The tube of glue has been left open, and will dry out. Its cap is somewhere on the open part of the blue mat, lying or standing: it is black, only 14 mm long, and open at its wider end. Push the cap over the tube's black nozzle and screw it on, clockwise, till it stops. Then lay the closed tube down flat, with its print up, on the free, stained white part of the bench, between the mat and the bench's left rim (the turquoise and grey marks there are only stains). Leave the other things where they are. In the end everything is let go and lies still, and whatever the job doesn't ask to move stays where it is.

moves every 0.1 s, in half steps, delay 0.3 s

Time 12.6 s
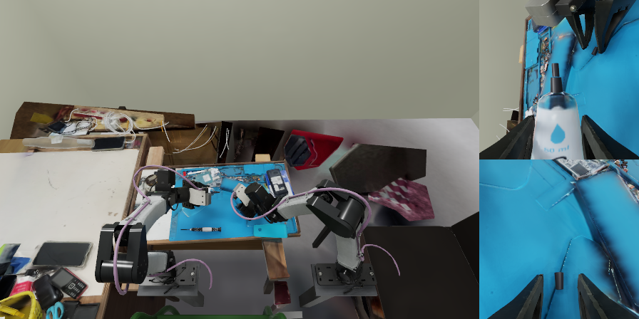C555 R496743364444572540557499582026 L468720366570559541498558419039

R506510497498502499487
R506506497498502499495
R506506497
R506506497
R506506497
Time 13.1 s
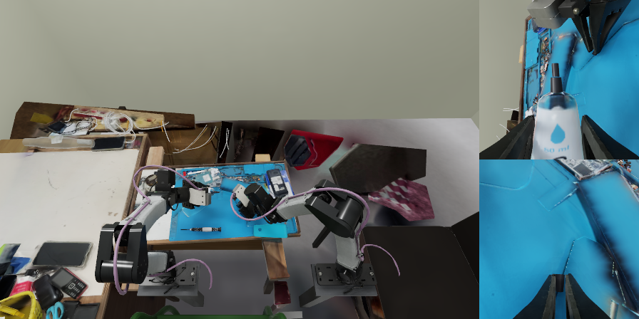C555 R496744364443572540557499582008 L468720366570559541498558419039

R504464497488494498500
R501422498476488499500
R499398497464480499500
R498384499461478502500
R506408489454474496500
R515438472448470491500
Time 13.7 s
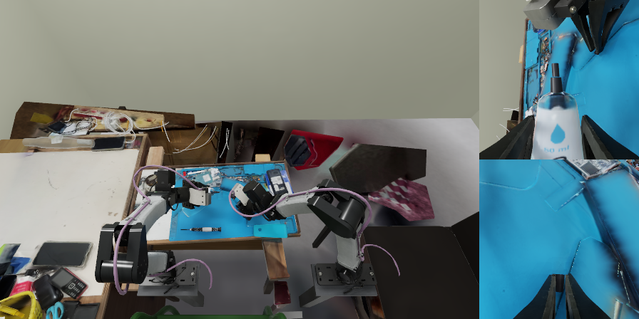C555 R494737364442575532554507584008 L468720366570559541498558419039

R519456465445468489500
R520470463442468490500
R518480462440468489500
R516476461440468489500
R511480463450474492500
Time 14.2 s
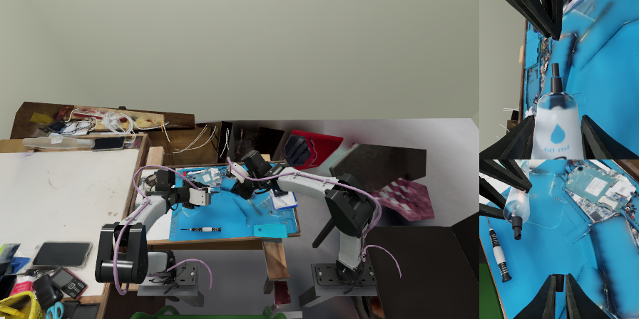C555 R490718367436577507542527587008 L468720366570559541498558419039

R508486463461480493500
R508496463469486495500
R506498471473488495500
R500494479480490496500
R497490485481492497500
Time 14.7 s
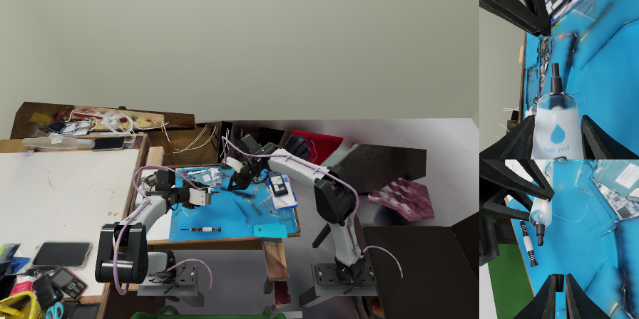C555 R488715365440577480532547583008 L468720366570559541498558419039

R496490486483492498500
R503492486485494499500
R507494483487494500500
R511496483489494499500
R509494487491496500500
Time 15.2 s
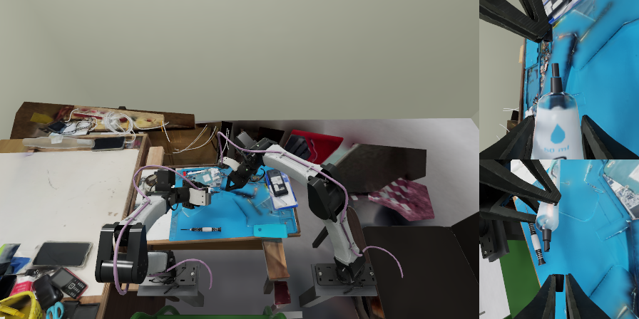C555 R485714366441576474530551581008 L468720366570559541498558419039

R508494489491496500500
R508494489491496500500
R507496490494496499500
R505498494
R504500497
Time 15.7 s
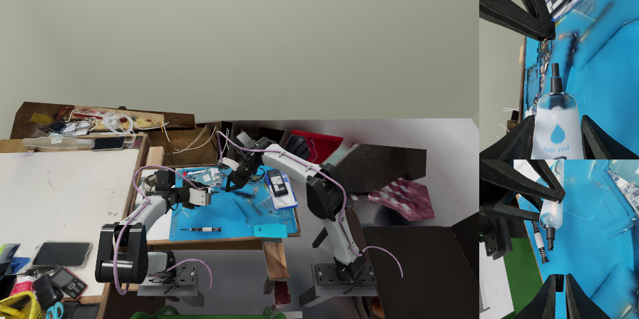C555 R486714364441576471529553580008 L468720366570559541498558419039

hold
hold
hold
hold
hold
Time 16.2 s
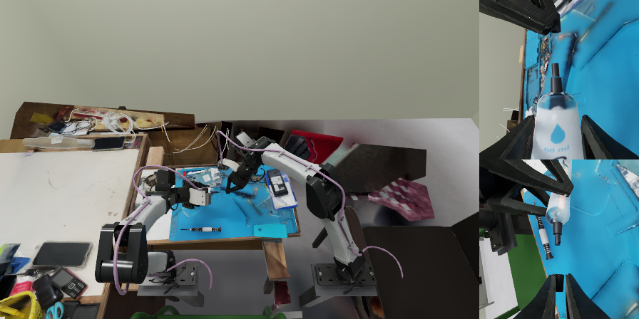C555 R486714363442575468528555579008 L468720366570559541498558419039

hold
L507500499
L514500499500504500490
L516500499
L518498500
L520498501501502498490
L520498501501502498490
L519498503
L519498503
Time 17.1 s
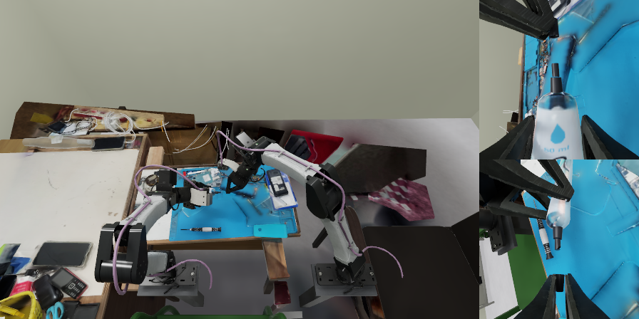C555 R486714363442575468528555579007 L469720366570559540497558419039

L514498503
L508500502
L505500503
L504500502
L504500502
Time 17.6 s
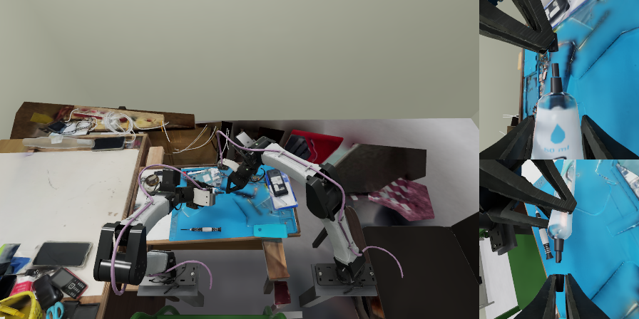C555 R486714363442575468528555579007 L472720366571559539496559419039

L504500502
L504500500
hold
hold
L499504497
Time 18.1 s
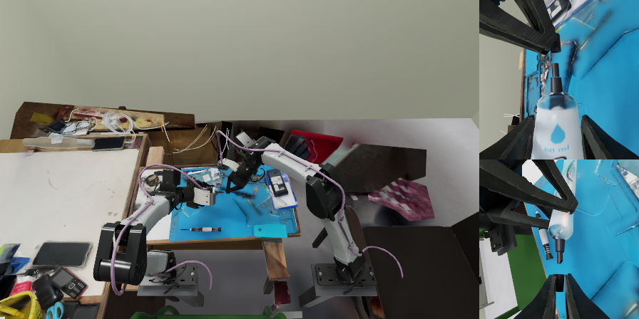C555 R486714363442575468528555579007 L472719366571558540497559419039

L499504497
L499504497
L499504497
L499504497
L499504497
L499504497
L499504497
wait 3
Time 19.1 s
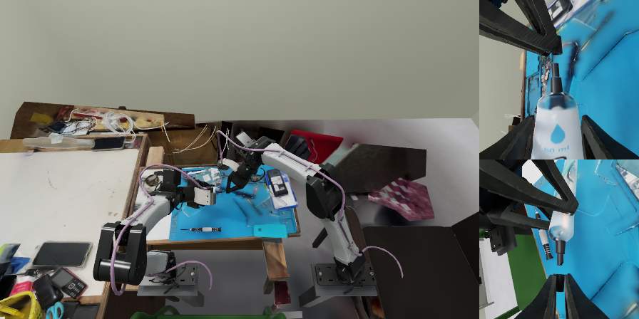C555 R486714363442575468528555579007 L472719366571558540497559419039

hold
L504500497
L509500496
L511498497
L510496498
L511492501
L512490502
L516488499
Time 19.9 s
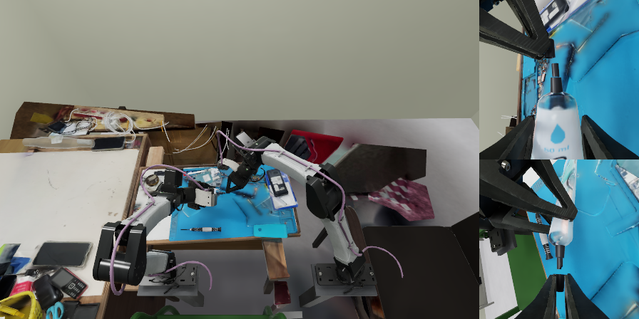C555 R486714363442575469528554579007 L474720365571559539496558419039

L519486499
L516486499
R496498498 L514486499503502495490
R494498499 L512486499504504493490
R496498500501500503505 L513486498503504495490
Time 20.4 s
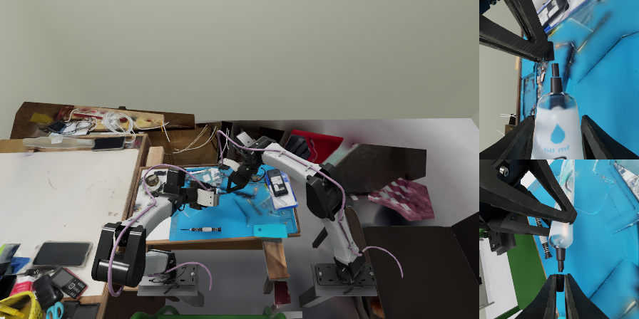C555 R487714363443576468529555579007 L475720365569561540497557418039

R496498500 L513486498503504495490
R497498501 L513486498503504495490
R497498501 L513486498503506495490
L513486498503506495490
R496498500 L511490497503506495490
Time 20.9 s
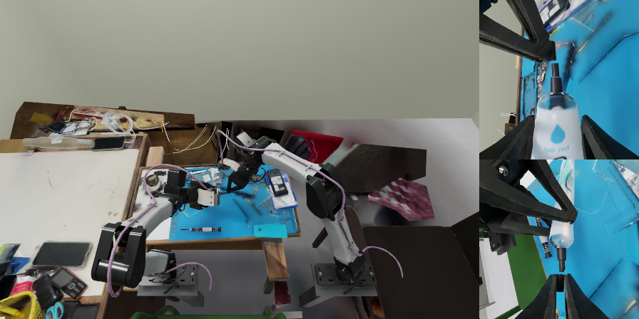C555 R487714364443576469529555578007 L475720365569560540498557418039

R496498500 L509494496
L505498496
L505498496
L507496495
L512494495
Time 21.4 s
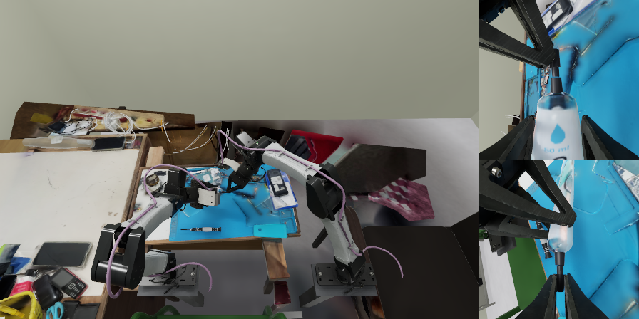C555 R487714364442576469529555578006 L476719366570559541498559419039

L514494496
R504500502 L513496498
R504500502 L513496498
L510494498
L507494499
